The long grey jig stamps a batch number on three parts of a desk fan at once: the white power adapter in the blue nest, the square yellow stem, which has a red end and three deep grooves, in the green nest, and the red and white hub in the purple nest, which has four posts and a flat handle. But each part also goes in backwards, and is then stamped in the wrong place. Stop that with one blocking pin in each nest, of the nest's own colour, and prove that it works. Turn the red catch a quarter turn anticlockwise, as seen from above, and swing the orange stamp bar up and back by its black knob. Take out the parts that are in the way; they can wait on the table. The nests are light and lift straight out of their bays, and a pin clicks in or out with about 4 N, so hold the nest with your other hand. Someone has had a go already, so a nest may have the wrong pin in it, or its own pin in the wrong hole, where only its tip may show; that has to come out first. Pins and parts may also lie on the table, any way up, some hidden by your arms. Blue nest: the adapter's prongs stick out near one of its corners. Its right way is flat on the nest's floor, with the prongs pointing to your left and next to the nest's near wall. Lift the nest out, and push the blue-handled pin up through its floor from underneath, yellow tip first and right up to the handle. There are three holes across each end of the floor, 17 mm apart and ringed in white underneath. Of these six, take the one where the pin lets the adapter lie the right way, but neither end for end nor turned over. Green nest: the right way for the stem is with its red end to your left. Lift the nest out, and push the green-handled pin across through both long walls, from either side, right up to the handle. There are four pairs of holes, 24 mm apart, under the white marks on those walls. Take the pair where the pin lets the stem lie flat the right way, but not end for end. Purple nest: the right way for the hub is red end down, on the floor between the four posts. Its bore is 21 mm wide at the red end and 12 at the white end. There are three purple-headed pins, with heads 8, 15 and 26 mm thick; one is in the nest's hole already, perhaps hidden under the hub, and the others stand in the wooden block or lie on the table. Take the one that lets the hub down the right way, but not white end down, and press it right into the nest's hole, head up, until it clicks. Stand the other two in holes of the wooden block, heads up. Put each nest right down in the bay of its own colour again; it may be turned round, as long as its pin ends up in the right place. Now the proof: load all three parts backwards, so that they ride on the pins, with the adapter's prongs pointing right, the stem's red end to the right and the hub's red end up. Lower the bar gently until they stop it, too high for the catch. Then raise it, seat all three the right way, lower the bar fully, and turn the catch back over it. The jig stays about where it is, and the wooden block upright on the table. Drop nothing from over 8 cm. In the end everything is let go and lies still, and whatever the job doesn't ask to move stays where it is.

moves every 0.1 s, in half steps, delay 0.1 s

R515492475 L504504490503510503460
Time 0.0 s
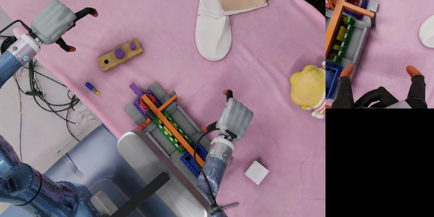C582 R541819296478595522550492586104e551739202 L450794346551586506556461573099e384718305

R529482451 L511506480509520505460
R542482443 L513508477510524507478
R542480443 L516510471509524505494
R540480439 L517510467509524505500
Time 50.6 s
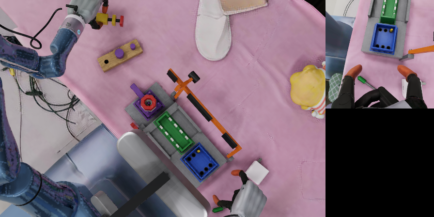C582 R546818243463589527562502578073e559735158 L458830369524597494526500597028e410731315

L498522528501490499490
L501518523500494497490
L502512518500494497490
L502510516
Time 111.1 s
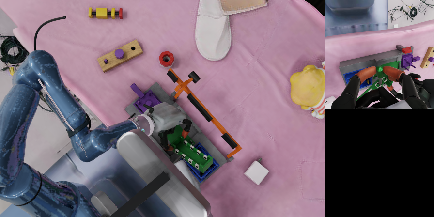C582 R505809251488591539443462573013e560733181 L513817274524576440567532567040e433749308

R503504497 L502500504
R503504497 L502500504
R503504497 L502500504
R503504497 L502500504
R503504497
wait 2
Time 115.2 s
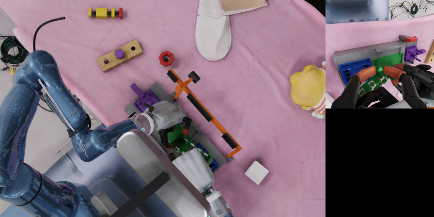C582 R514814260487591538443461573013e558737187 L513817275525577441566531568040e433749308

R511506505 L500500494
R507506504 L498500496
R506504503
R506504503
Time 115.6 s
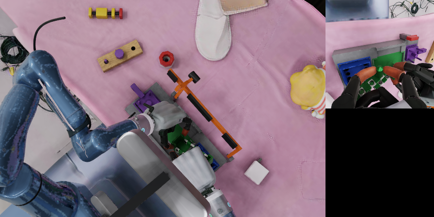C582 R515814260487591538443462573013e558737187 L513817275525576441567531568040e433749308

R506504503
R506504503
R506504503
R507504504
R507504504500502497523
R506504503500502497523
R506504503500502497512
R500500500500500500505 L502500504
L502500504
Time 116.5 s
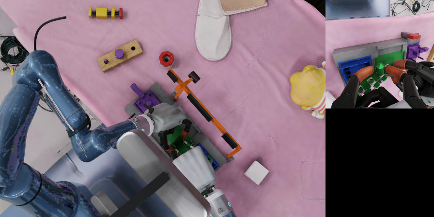C582 R516815261489592538444463574023e558737187 L513817274524576440567532567040e433749308

L502500504
hold
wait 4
R505486494 L491504519514504502490
R510474490 L481506537528508502490
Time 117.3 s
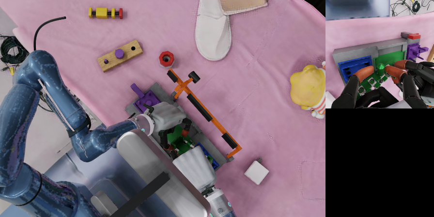C582 R516814260489592538444462574023e558735187 L513817275524578443568529568040e433748308

R509468487 L473510549534508502490
R505464486 L472512550534508502490
R515454475 L472516545531508502490
R524448465 L475516542528508502490
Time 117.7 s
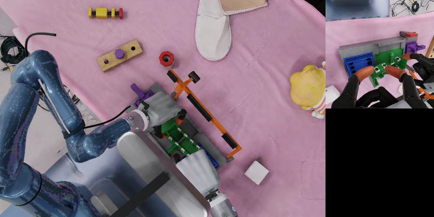C582 R518806257489592538444462574023e560729184 L508820285520590461572513568040e433748309

R526454469 L479514535523506502490
R531460466 L484522526521504504490
R534464463 L487526523521504504490
R533470468 L489526515518506501490
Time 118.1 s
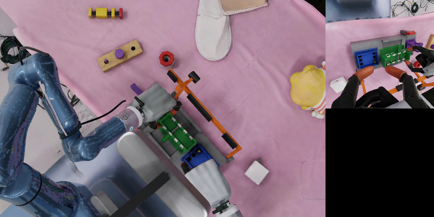C582 R525798250489592538444462574023e562720180 L505824291517596476574503567040e433750308

R523478478 L493518510513504501490
R521490481 L494510503
R519500480
R519502482
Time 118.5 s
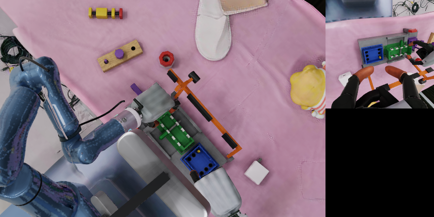C582 R529795246489592538444462573023e562717177 L504826293517597481575500566040e433752306

R514502485
R512500490
R510502490
R510500490
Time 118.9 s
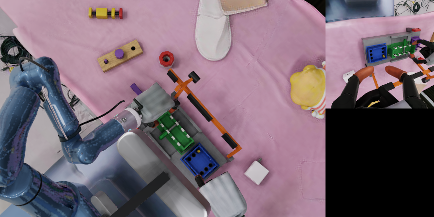C582 R531795244489592539444462573023e562717176 L504826293516597481575500566040e433752306

R510502490
R508502491
R507502493
R503500494
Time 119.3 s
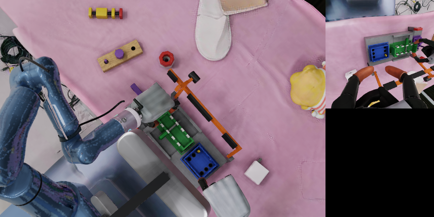C582 R533795242489592539444462574023e562717175 L504826293516597481575500566040e433752306

hold
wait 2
L500502497498500496490
L497506494496498493490
L497512494
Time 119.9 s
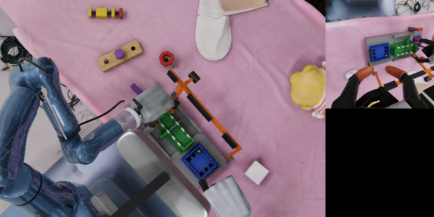C582 R533795242489592538444462574023e562717175 L504826292519596480575499566040e433752306

L500512497
L501512499
L499514499
L499512499
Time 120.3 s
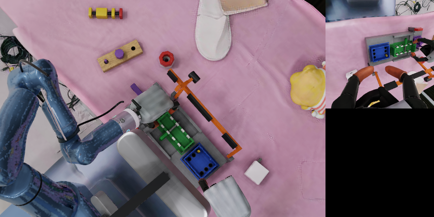C582 R533795242489592538444462574023e562717175 L504829292520596480575498567040e432754305

L497510497
L500500500
L500500500500500500490
hold
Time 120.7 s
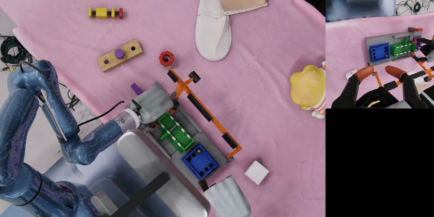C582 R533795242489592538444462574023e562717175 L504829292520596480575498566040e432754305

hold
L500502500500500500523
L500502500500500500523
L500502500500500500517
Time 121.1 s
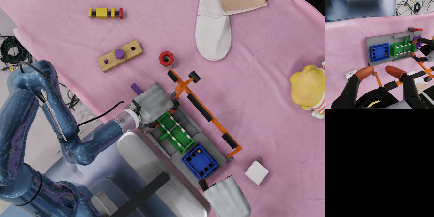C582 R533795242489592538444462574023e562717175 L504829293520596481575498566048e432754305

L499500499500500500505
hold
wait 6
L498502496499500501500
L496504493497502503500
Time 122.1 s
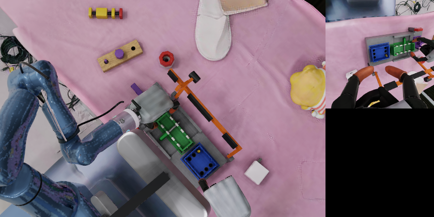C582 R533795242489592538444462574023e562717175 L504829292520596480575498566049e432754305

L497504494497502503491
L499500501499500501491
hold
hold
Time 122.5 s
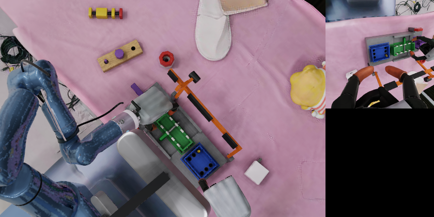C582 R533795242489592538444462574024e562717175 L503829291519596479575500566048e432754305

hold
hold
L501500501500500500460
L503500500500500500460
L501500499500500500464
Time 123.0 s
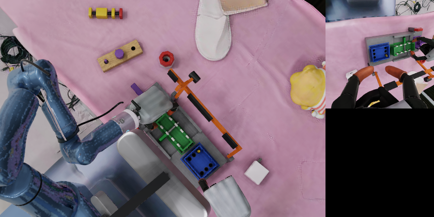C582 R533795242489592538444462574024e562717175 L503829291519596479575500566041e432754305

L500500500501500499464
L500500500501500499464
hold
hold
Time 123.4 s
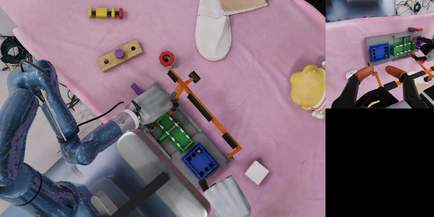C582 R533795242489592538444462574024e562717175 L503829292519596479575499566041e432754305

hold
hold
hold
hold
hold
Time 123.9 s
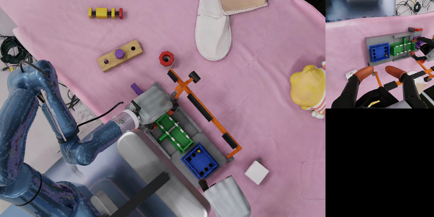C582 R533795242489592538444462574024e562717175 L503829292519596479575499566041e432754305

hold
hold
hold
hold
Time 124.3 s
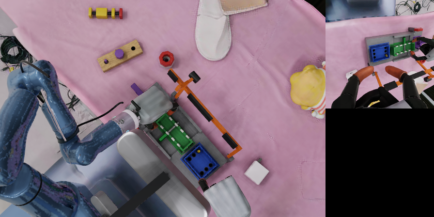C582 R533795242489592538444462574024e562717175 L503829292519596479575499566041e432753306

hold
L500496500496502504490
L500494500493502507490
L501492501493502510490
L503492503492504512490
L503494503495504506490
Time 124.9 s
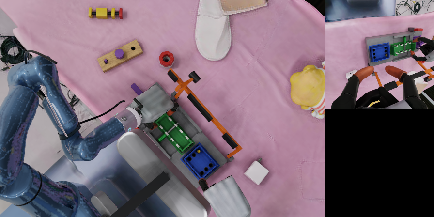C582 R533795242489592538444462574024e562717175 L503829291512596474576508564041e433750308

L503496503
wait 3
L500502500
L500506500
L500508503
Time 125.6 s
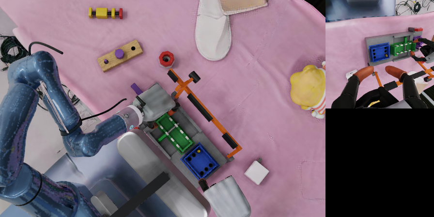C582 R533795242489592538444462574024e562717175 L503829291512596473577509564041e433748309

L499510501
L499510501
L499510499
L500506500
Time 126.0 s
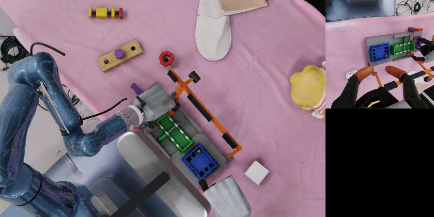C582 R533795242489592538444462574024e562717175 L504830292512596474577508564041e433749308

L500500500
hold
L497500500
L497498500
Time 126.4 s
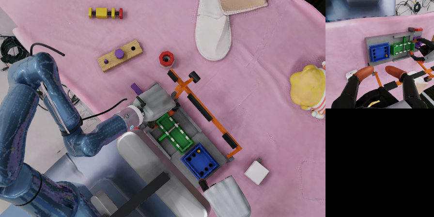C582 R533795242489592538444462574024e562717175 L503830292512596473577508564041e433749308

hold
hold
hold
L499498501501500499523
L499500501501500499523
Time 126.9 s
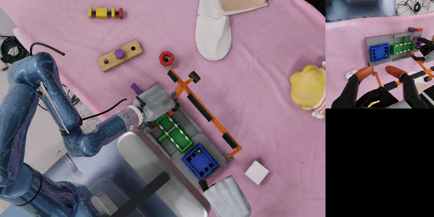C582 R533795242489592538444462574024e562717175 L503829291512596473577508564041e433749308

L499500501500500500517
L500502500500500500505
hold
hold
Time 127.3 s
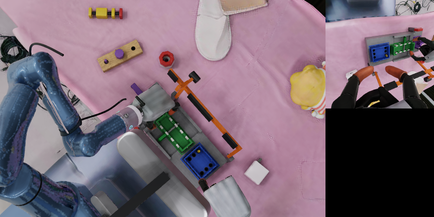C582 R533795242489592538444462574024e562717175 L503829292512596474577508564050e433749308

hold
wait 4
L497482506
L495466511
L480452542501488496487
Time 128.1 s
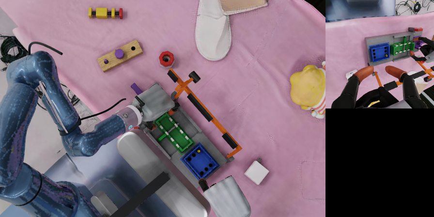C582 R533795242489592538444462574024e562717175 L503827292512596473577508564050e431747310

L467446562501476493487
L459462571501476493500
L461480565500480494500
L464488556501484496500
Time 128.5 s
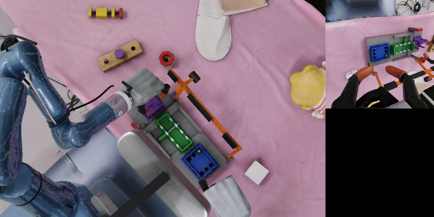C582 R533795242489592538444462574024e562717175 L495819305521595476566505575045e423741313

L465490555501486496500
L462494558498486496500
L462496558500486497500
L464496559501486496500
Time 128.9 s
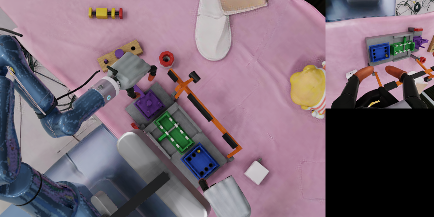C582 R533795242489592538444462574024e562717175 L488818316526594478558503581045e415737314

L464498559501486496500
L462500558501486499500
L465500558500486497500
L464500562500484494500
